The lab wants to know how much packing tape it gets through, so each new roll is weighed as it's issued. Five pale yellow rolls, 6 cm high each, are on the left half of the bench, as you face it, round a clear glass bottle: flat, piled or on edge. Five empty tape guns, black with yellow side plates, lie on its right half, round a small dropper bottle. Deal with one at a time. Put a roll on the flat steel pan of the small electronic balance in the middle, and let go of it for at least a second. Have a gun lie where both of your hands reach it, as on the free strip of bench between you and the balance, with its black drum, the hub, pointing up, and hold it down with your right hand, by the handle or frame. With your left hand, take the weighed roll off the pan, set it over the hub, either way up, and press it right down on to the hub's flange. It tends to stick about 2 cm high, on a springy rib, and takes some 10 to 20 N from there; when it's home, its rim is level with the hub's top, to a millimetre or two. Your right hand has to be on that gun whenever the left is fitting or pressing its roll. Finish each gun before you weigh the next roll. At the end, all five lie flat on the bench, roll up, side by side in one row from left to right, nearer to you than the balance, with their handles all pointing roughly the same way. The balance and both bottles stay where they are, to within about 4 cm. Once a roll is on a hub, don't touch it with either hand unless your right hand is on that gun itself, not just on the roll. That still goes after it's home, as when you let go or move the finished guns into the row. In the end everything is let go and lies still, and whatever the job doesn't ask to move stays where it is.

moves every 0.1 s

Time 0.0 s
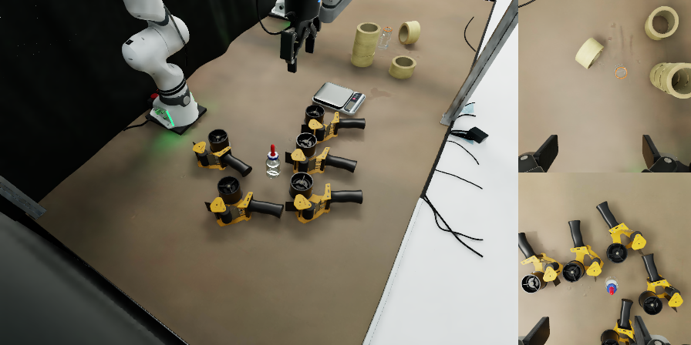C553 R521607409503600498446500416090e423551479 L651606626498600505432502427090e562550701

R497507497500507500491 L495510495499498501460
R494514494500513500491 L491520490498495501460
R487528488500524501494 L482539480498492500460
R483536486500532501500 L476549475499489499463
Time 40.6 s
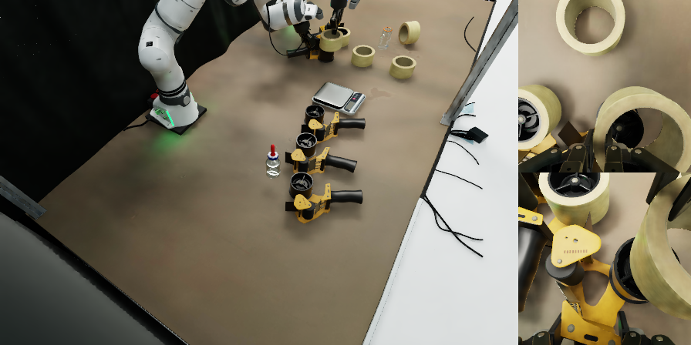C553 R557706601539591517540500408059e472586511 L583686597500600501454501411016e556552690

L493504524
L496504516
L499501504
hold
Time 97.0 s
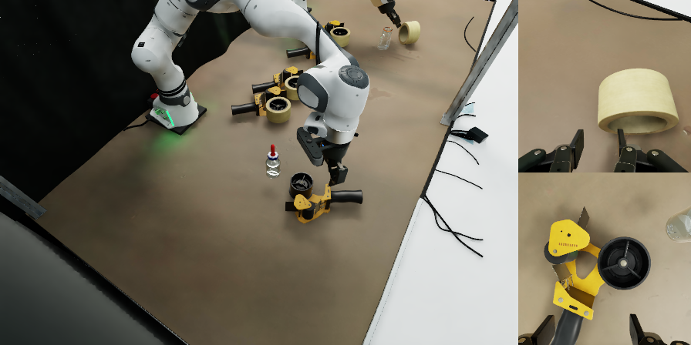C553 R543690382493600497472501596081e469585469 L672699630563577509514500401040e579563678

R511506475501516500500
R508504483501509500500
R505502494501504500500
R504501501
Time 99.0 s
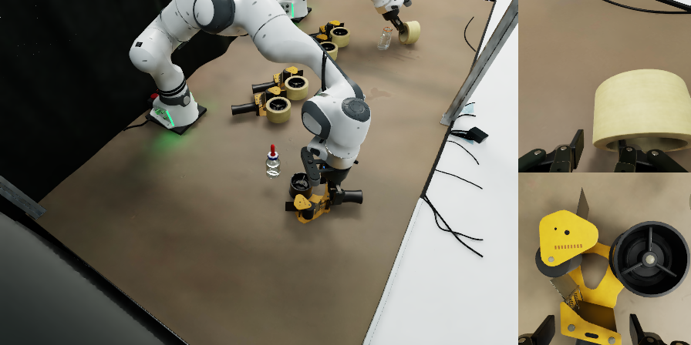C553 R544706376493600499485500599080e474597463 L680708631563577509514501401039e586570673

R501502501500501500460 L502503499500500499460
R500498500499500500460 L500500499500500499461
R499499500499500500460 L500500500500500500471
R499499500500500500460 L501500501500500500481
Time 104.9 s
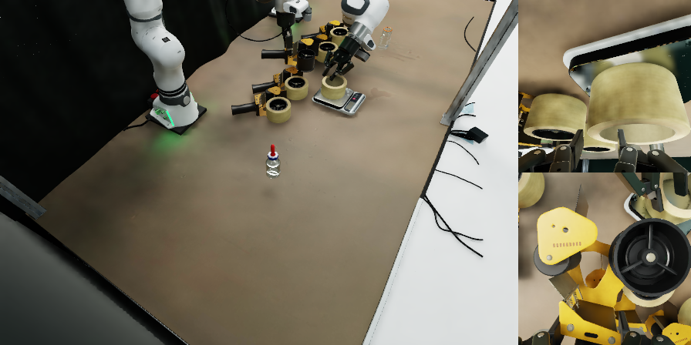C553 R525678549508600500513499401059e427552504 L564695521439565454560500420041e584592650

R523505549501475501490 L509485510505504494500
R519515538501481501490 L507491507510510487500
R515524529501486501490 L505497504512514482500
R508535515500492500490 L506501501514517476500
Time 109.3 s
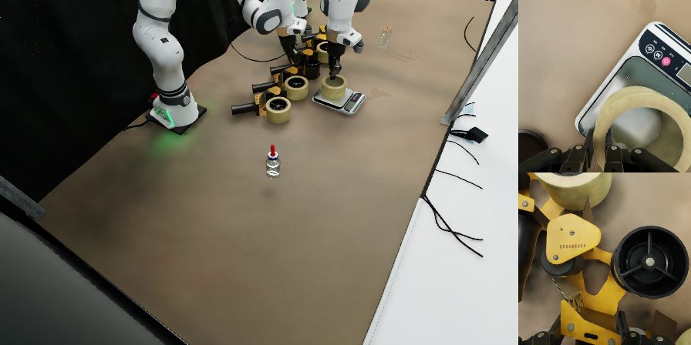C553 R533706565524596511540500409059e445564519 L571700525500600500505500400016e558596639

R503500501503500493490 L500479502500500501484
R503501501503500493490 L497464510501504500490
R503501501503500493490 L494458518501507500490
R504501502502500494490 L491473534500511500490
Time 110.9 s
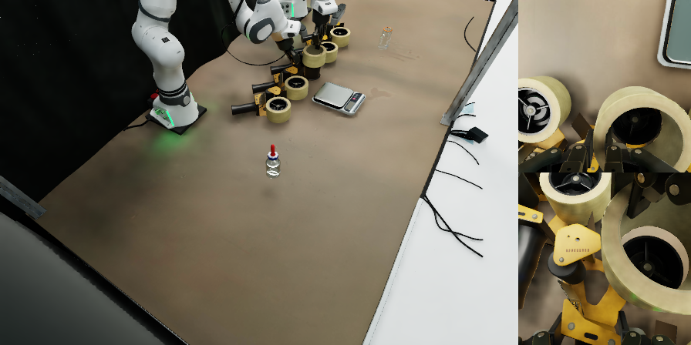C553 R535706566538591517541500409059e445565521 L560688568500600500454500411016e555560670

L500498499
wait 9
L498505499
L496510499
L497514498
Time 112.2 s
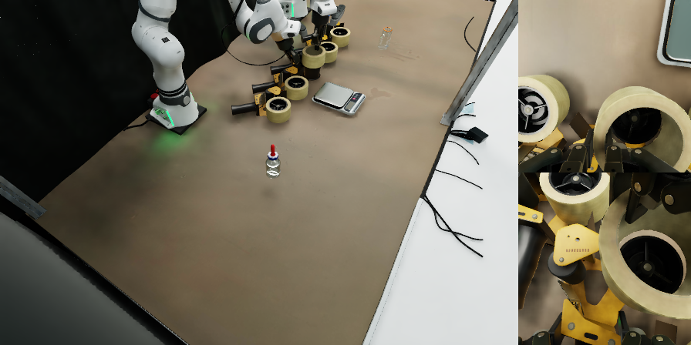C553 R535706566538591517541500409059e445565521 L559689568500600500454500411016e555561670

L499514498
L502515498
L501517499
L501517499
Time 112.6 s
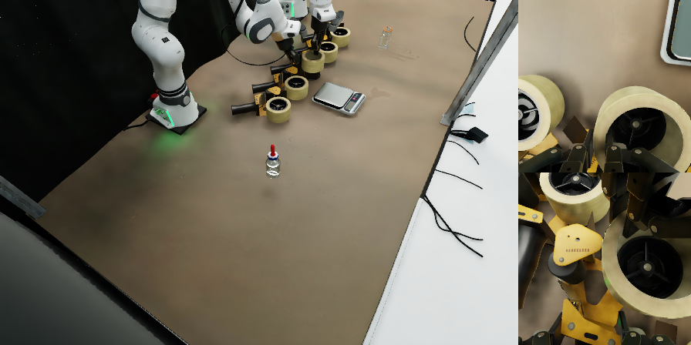C553 R535706566538591517541500409059e445565521 L559695568500600500454500411016e556563667

L500515499
L501508499501500500518
L500503499501500500518
L500501499500500500518
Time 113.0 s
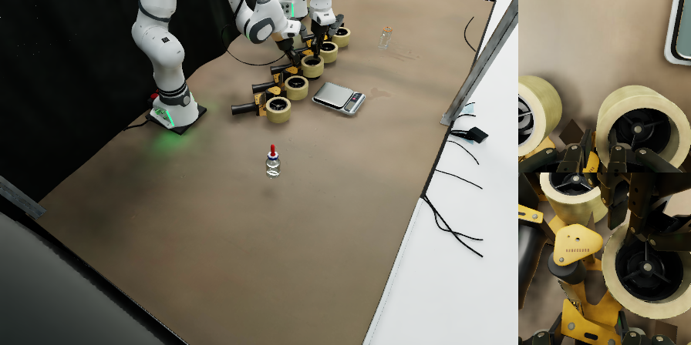C553 R535706566538591517541500409059e445565521 L559698568500600500454500411028e557564665

L500501500500500500510
L500492500
L499482500
L494484490503500504540
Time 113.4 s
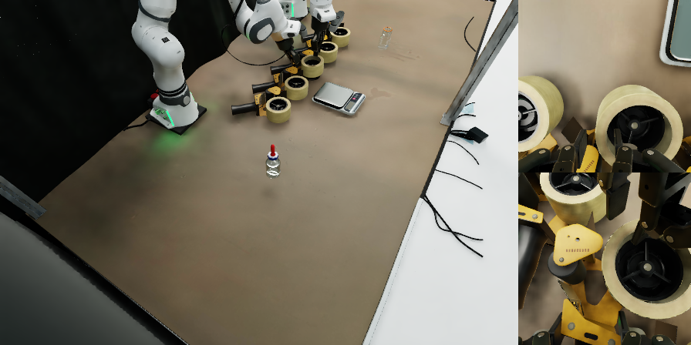C553 R535706566538591517541500409059e445565521 L559695567500600500454500411034e556563667

L488495480505500509540
L487510473506500510540
L489514475505500509533
L493513487503500505524
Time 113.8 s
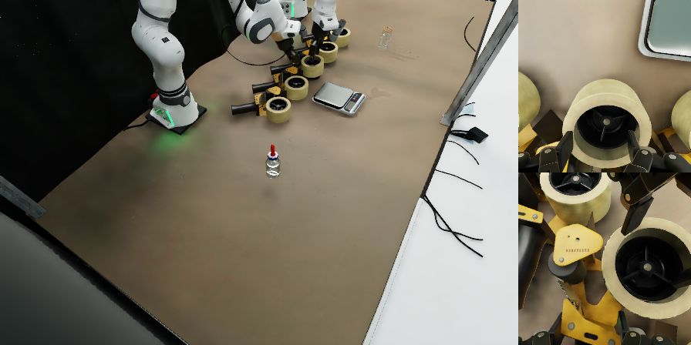C553 R535706566538591517541500409059e445565521 L554696559487599507454500411063e559570658

L498514495501500502515
L501516501500500500506
L500515499
L501513499
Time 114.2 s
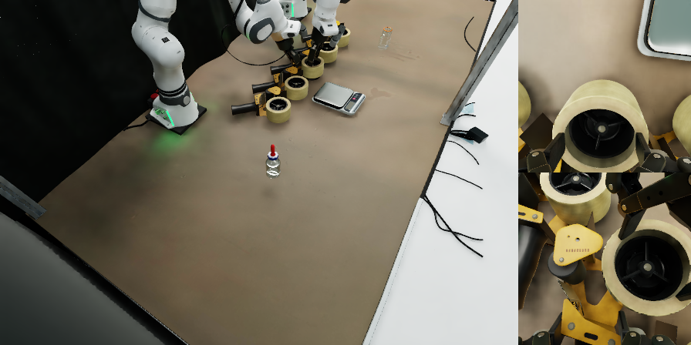C553 R535706566538591517541500409059e445565521 L553700558485599508454500411078e560573656

L501512499
L501511500
L501510500
L501507500
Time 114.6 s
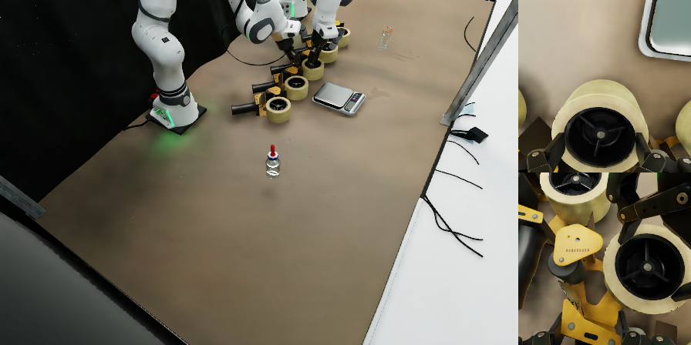C553 R535706566538591517541500409059e445565521 L553703558485599508454500411078e561574654

L501505500
L501504500
L501504500
L501504500
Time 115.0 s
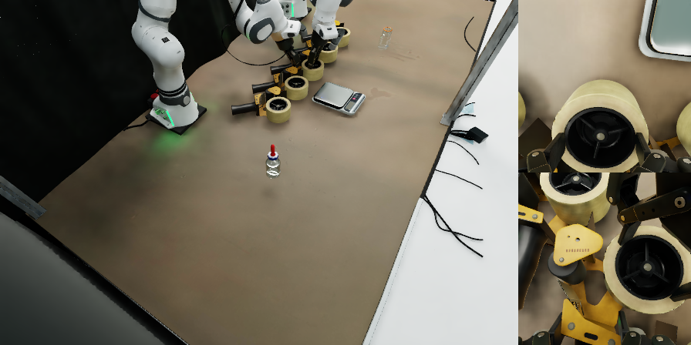C553 R535706566538591517541500409059e445565521 L553704558485599508454500411078e561574654

L501503500
L501503500
L501503500
L501503500
L501503500
L501503500
L501503500
L501502500
L501503500
L501503500
R499502499 L503491499
R497502499 L506480498
R497501499 L516464501500500498500
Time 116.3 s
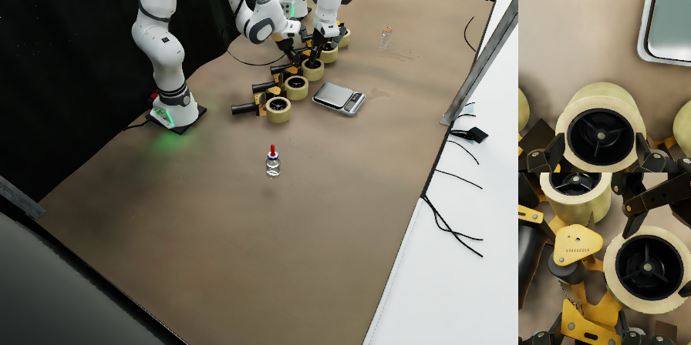C553 R535706566538591517541500409059e445565521 L555702557486599507454500411078e561574655

R497501499 L524456506499500498500
R497501498500500500517 L539459516498500496500
R496500498500500500517 L549464523498500495500
R496499498500500500517 L553465526498500494500
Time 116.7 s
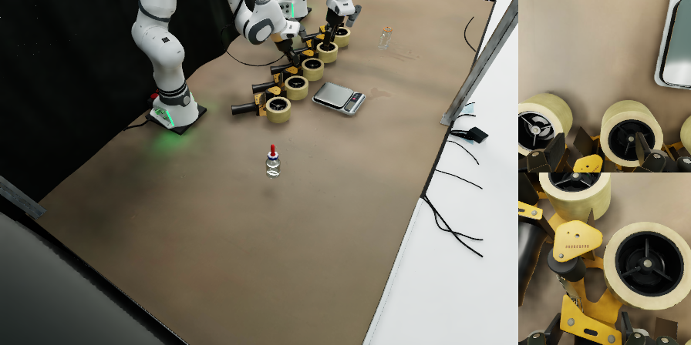C553 R533707566538591517540500409069e445565521 L573683563493600504455500411078e561564667

R498496499500500500511 L550462523497501495500
R497486498 L542468520498501496500
R493480495 L536474518498500496500
R492467496 L523484512499500497500
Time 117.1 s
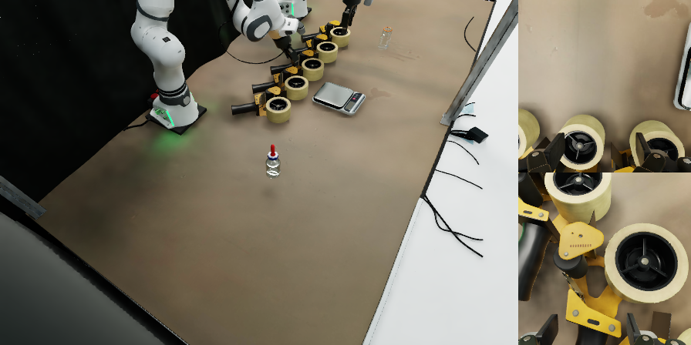C553 R532701565538591517540500409076e441561518 L591671571499600501455500411078e561558677

R494460496 L513488508
R498456498 L505494503
R499457498 L502497502
R500470498 L499498501
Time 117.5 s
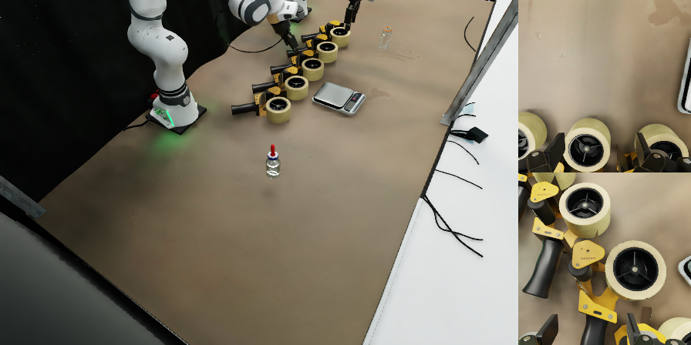C553 R531685565538591517540500409076e430554511 L593669572500600500454500411078e561557679

R500480499 L499498501
R500493499 L499498501
R501496500 L499498501
R501498499 L499498500
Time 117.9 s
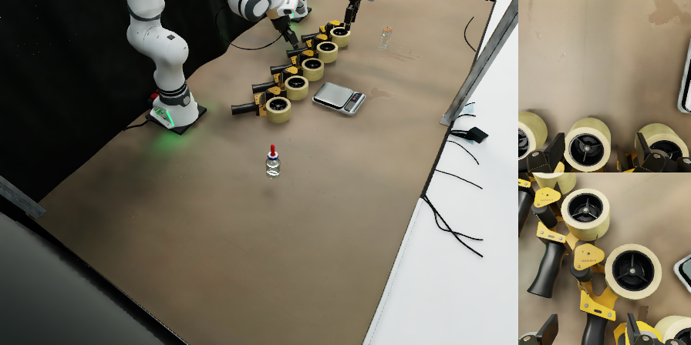C553 R530682564538591517540500408076e428553509 L593669572500600501454500411078e561557679

R501498499
R501498499
R501498499
R500498500
hold
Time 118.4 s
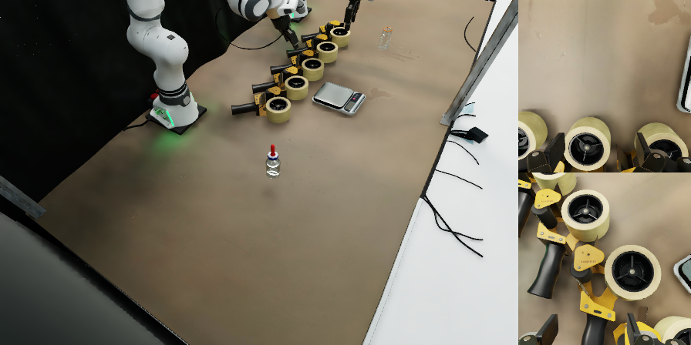C553 R531681564538591517540500409076e428553508 L593669572500600501454500411078e561557679

hold
hold
hold
hold
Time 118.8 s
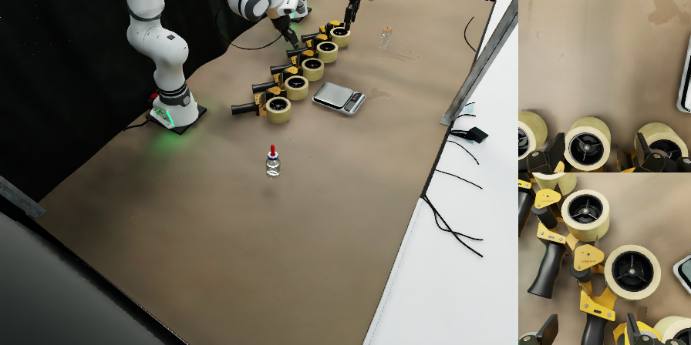C553 R531681564538591517541500409076e428553508 L593669572500600501454500411078e561557679

hold
hold
hold
hold
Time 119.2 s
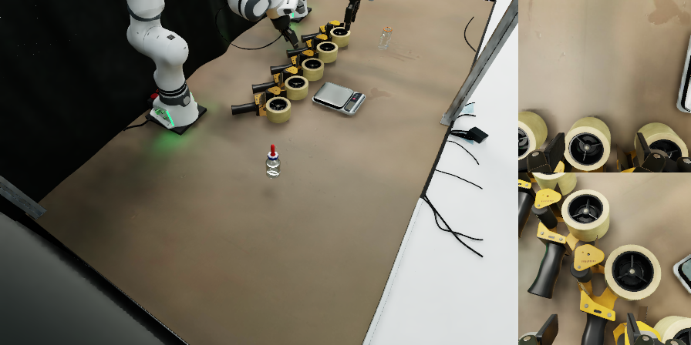C553 R531681564538591517540500409076e428553508 L593669572499600501454500411078e561557679

hold
hold
hold
hold
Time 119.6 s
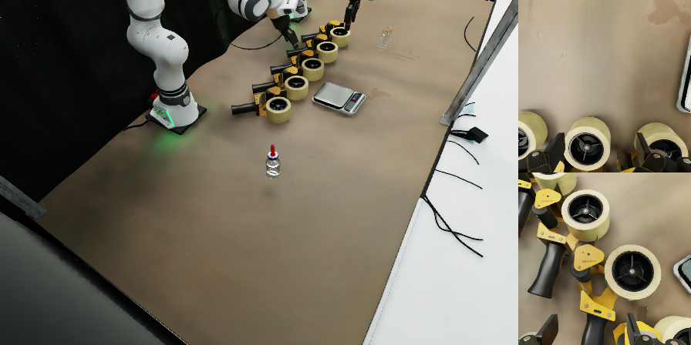C553 R531681564538591517540500409076e428553508 L593669572499600501454500411078e561557679

done
